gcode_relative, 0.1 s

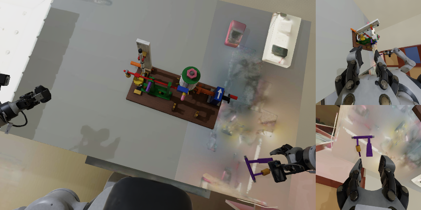R 333 -455 170, -13 23 -97, 85 52 1, 49. L 335 439 304, 74 -63 -24, -14 -49 86, 32. Camera 242 4 1031, 21 6 -98, 26 -97 0

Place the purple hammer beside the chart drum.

T1 G91 G1 X-0.6 Y0.0 Z-1.0 A0.0 B0.1 C0.1 S49.9
